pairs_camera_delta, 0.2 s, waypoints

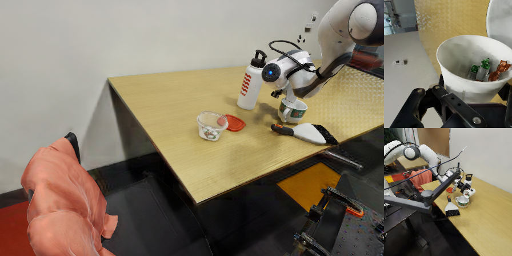R 453 -206 1153, 49 -2 87, -45 85 27, 76. Camera 541, 14 -82 -55

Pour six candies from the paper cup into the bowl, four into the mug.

position x=+7 y=+0 z=-12 rotation rx=+7.9 ry=-1.3 rz=+4.7 grip=-1
